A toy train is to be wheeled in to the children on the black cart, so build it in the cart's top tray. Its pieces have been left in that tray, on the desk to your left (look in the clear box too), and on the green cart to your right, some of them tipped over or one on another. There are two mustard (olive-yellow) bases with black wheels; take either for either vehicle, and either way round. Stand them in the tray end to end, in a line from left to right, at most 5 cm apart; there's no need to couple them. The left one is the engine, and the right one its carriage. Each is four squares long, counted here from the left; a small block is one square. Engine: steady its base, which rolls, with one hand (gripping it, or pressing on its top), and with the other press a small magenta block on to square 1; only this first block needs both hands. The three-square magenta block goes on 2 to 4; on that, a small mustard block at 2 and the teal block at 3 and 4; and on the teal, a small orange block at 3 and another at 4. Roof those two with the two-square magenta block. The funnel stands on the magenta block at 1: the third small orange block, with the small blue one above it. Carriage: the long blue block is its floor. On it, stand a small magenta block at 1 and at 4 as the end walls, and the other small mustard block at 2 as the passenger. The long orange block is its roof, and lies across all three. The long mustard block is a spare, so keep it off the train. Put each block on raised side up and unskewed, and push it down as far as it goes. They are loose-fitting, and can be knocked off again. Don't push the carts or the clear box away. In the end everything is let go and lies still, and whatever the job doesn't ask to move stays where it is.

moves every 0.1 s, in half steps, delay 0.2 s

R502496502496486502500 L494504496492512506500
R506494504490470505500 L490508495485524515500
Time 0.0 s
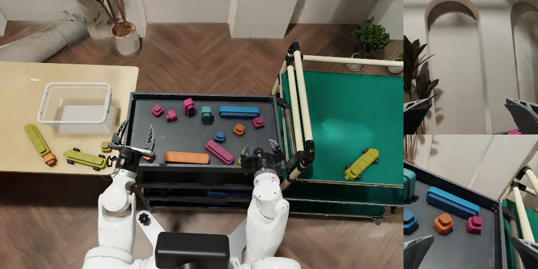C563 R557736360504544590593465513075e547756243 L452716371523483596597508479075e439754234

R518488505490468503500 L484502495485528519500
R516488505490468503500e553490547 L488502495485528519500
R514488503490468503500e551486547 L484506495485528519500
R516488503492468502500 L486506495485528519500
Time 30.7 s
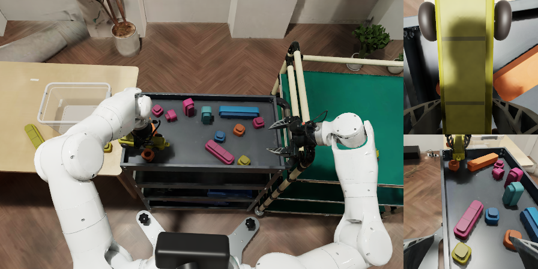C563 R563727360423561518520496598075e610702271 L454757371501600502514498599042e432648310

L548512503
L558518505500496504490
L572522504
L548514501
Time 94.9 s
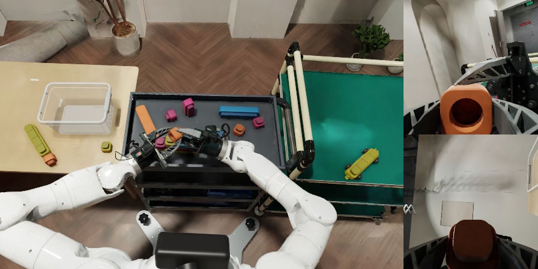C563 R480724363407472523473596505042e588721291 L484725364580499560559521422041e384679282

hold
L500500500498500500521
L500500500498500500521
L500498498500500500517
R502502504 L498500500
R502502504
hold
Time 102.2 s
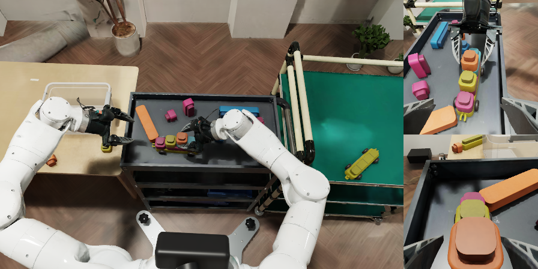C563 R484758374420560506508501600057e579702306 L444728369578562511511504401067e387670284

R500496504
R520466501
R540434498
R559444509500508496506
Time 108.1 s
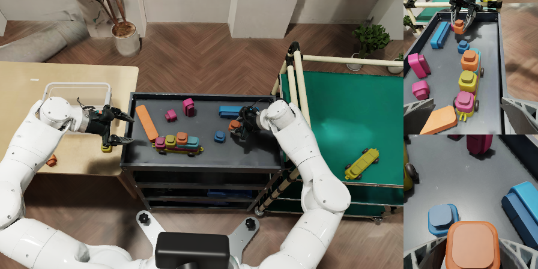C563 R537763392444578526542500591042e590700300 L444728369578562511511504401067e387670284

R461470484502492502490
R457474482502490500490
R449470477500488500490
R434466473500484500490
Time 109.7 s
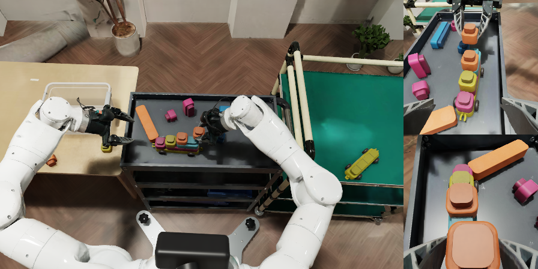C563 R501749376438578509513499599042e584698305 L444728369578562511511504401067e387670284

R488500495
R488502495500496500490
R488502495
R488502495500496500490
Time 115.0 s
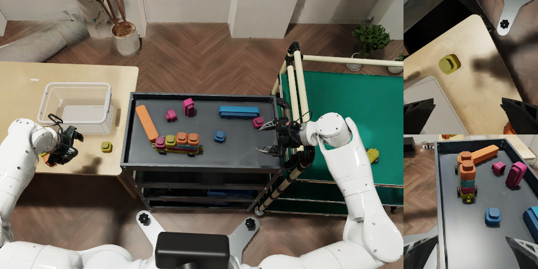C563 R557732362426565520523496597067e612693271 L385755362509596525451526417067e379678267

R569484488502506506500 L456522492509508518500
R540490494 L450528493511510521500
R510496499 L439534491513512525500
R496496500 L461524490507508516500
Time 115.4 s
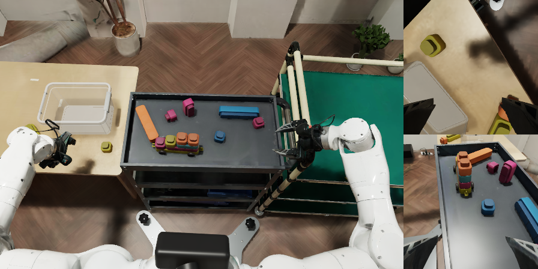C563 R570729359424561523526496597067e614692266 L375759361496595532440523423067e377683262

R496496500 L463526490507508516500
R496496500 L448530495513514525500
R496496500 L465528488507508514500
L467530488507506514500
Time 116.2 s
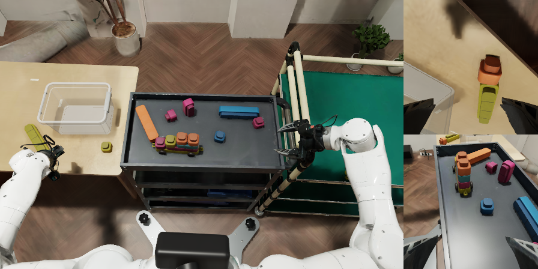C563 R571729359424561523526496596067e614691266 L356768361474584548424513437067e377692253

L471538490505508518500
L484520495503506510500
L488516497502504508500
L486514503505506510500
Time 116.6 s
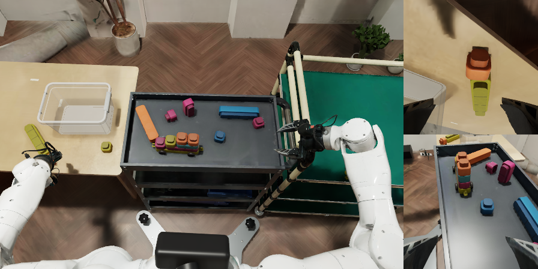C563 R571729359424561523526496596067e614691266 L350773360468578554419507441067e377691252

L490518501503506510500
L492512502502504508500
Re502488500 L494512500502504506500
Re502488500 L492510500502504506500
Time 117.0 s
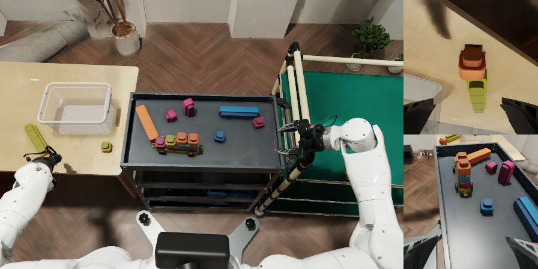C563 R571729359424561523526496596067e614691266 L348776361465574557417503444067e377690253

R506504500 L492512500500502506500
R504504500 L494510502502502506500
L498506502
L498504498
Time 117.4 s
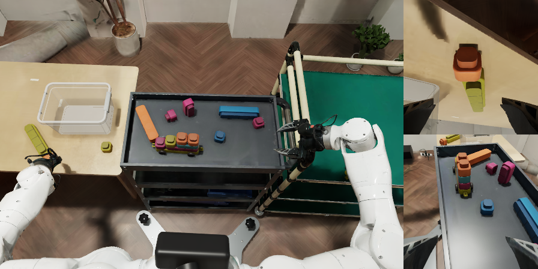C563 R570728359424561523526496597067e614690266 L346778361462571559416501446067e377689255

hold
hold
hold
L495528512
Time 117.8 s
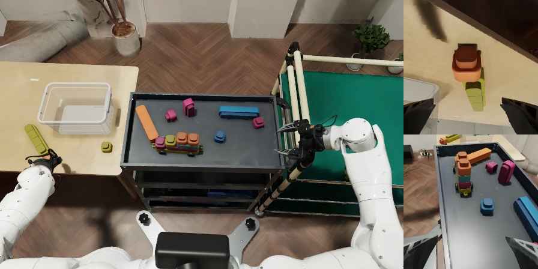C563 R571729359424561523526496597067e614690266 L346778361462571560416500446067e377689257

L487554525500502500500
L493540524496506504500
L498540528496508504500
L491556527
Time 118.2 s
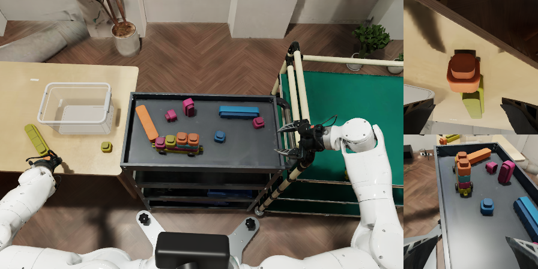C563 R571729359424561523526496597067e614690266 L343784363463570560416502446067e378686266

L493560520
L499552518
L499536510
L500522506
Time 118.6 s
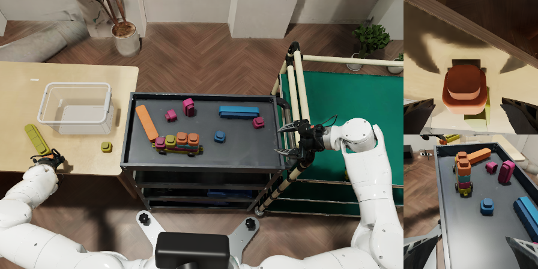C563 R571729359424561523526496597067e614690266 L341793369463570561415501447067e383687280

L500510502500500500460
L502504502500500500460
L500502500500500500460
L500500500500500500460
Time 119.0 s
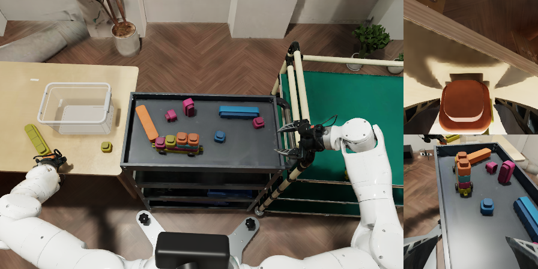C563 R571729359424561523526496597067e614690266 L341797370463571560415500448047e385690284

L500500500500500500460
L500500500500500500460
L504468502498498496490
L508436502496496494490
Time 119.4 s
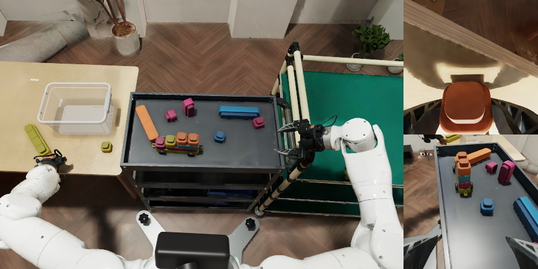C563 R571729359424561523526496597067e614690266 L341797370463571560415500448041e385689284

L520420507495490484490
L538428506491484474490e479476447
L557432513488482471490e486486461
L569440510488484471490
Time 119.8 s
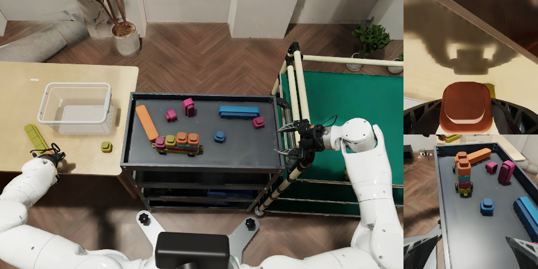C563 R571729359424561523526496597067e614690266 L346788369467578553417503444041e382684278

L568454506489486475490
L567462508489488479490
L561468509491492482490
L565468511491492482490
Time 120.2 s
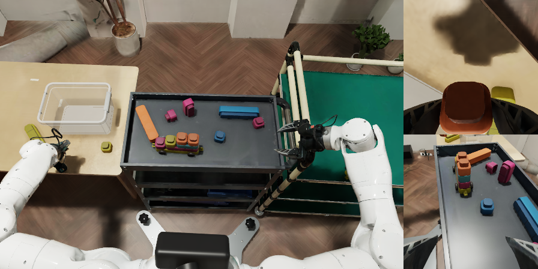C563 R571729359424561523526496597067e614690266 L359777370478588541426513434041e380681274

L566470506489490483490
L569468510491492482490
L569470508491494482490
L569472508489492483490
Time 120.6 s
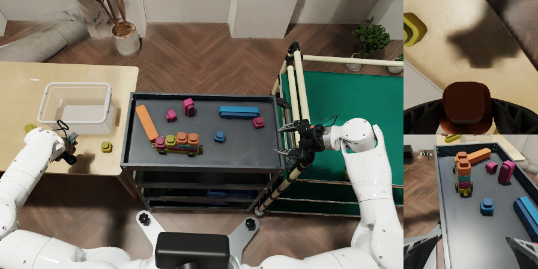C563 R571729359424561523526496597067e614690266 L373772371488594533433517427041e382679276

L571474508489492483490
L569474510491492484490e509500522
L567474508489492485490e509502520
L568484500487492483490
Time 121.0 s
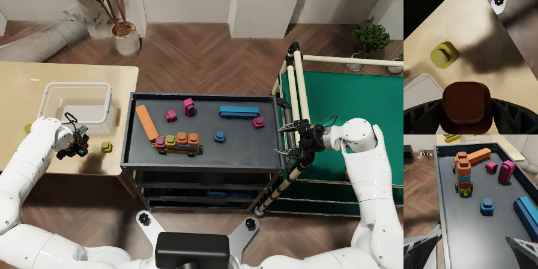C563 R571729359424561523526496597067e614690266 L387766372499597525441520422041e384676281

L566486500489492483490
L568480504489492483490
L566480504489492485490
L568480506489492485490
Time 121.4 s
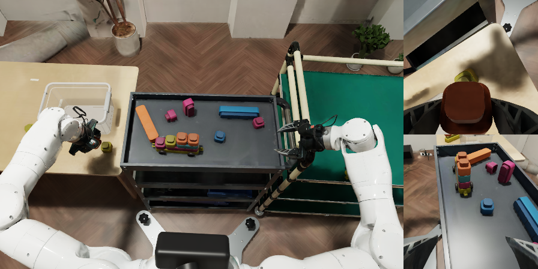C563 R571729359424561523526496597067e614690266 L402762372511598518449521416041e386676285

L570482504489492483490
L570482506489492483490
L570484504489492483490
L570486504489492483490
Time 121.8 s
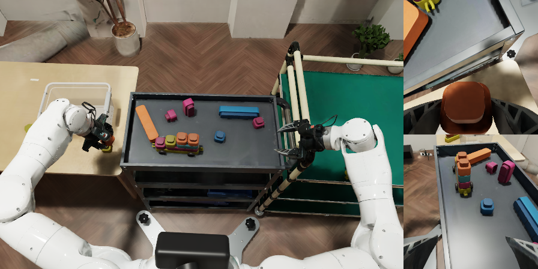C563 R571729359424561523526496597067e614690266 L416757373523597511458520411041e389674290

L568488504487492485490e515512525
L570490504487492483490e517516525
L572496500487492481490
L566498500487490483490
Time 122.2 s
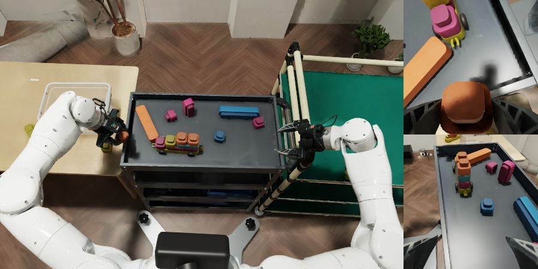C563 R571729359424561523526496597067e614690266 L431753375535593506467518407041e393675295

L570496504487490481490
L572498502487490481490
L562500501489492485490
L554504503489492483490
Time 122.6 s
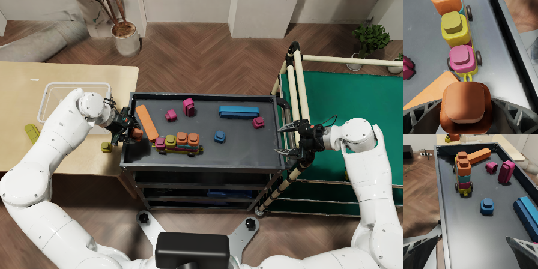C563 R571729359424561523526496597067e614690266 L445752375549587501477513404041e396677299

L548508503489492483490
L540512500489492487490
L532510500493494490490
L522512501493496490490
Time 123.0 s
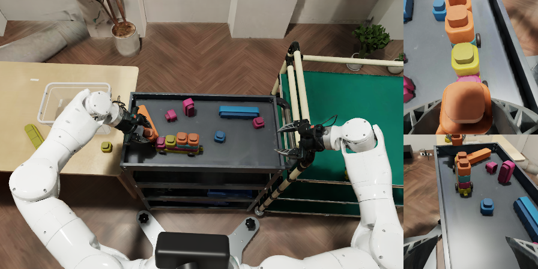C563 R571729359424561523526496597067e614690266 L456752376559581497485508402041e399680303

L518514501493496490490
L514516499493496490490
L514512499496496492490
L512512499496496494490
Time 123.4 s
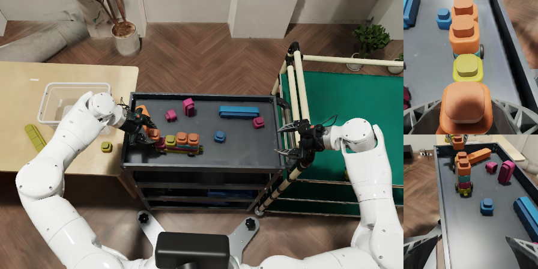C563 R571729359424561523526496597067e614690266 L461754376565576496489505401041e401682304

L512510501496496492490
L512510501496496492490
L508508500
L504504500
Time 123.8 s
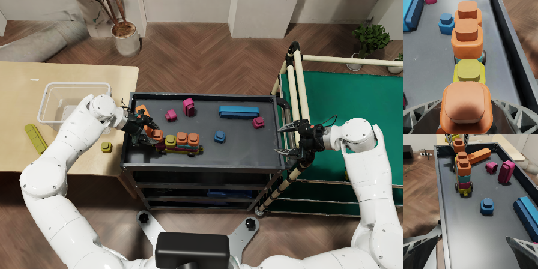C563 R571729359424561523526496597067e614690266 L464756376569572496492502400041e402685305

hold
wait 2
L504506500
L506512498498502500490
L506520498
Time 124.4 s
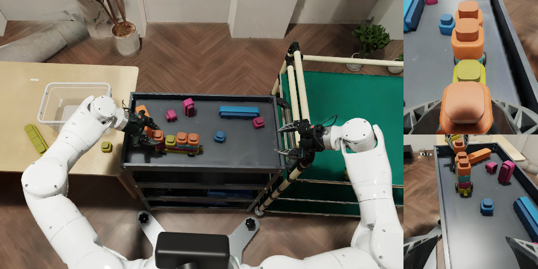C563 R571729359424561523526496597067e614690266 L464757376570571496493501400041e402686305

L504524498
L502526498
L500522498
L500520498
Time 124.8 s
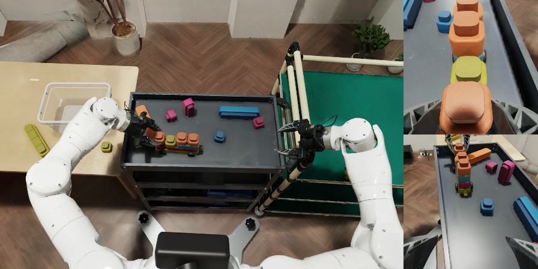C563 R571729359424561523526496597067e614690266 L465761376570571495492501400041e403687306

L498518500
L498518500
L500516498
L500514498
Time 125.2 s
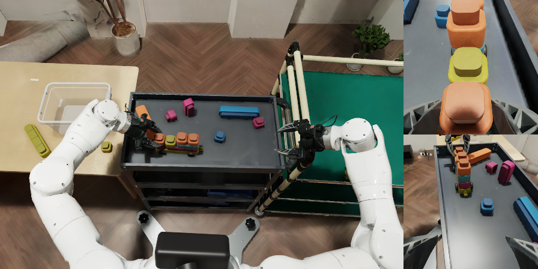C563 R571729359424561523526496597067e614690266 L465764376570571495492501400041e404689307

L500508498
L500506498
L498506498
L498506498
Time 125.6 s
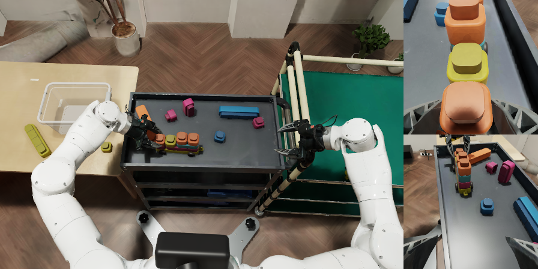C563 R571729359424561523526496597067e614690266 L465765376570571495492501400041e405690307

L498506496
L498506496
L498506496
L498506498
L498504498
L498504496
L498504496
L498504498
L498504498
R479516513498500496496 L498504496500500500517
R457532528496500494500 L498504496500500500517
R442538531496498494500 L498504498498500500513
R465526520 L500496504
R465528518498498494500 L494474502
R457536528498500492500 L482452501
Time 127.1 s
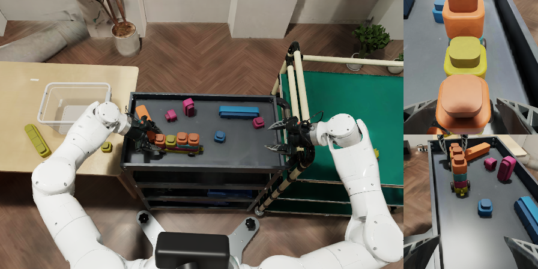C563 R563734364426564522526497596064e612692272 L465767376570571494492500400056e404690307

R446540531496498492500 L472440508
R467528520498500494500 L480458507
R465526520498500494500 L478456501504494496511
R457534528498500492500 L472444492504490494511
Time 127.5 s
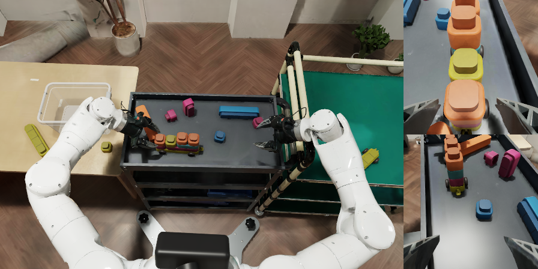C563 R555740370429568521526497597064e608694279 L462759376570571494491500400056e402687305

R446540531498498492500 L460434494504486492506
R469526522 L470454498502490494500
R467526522498500496500 L470456494502492494500
R460536530496502492500 L469446486502490494500
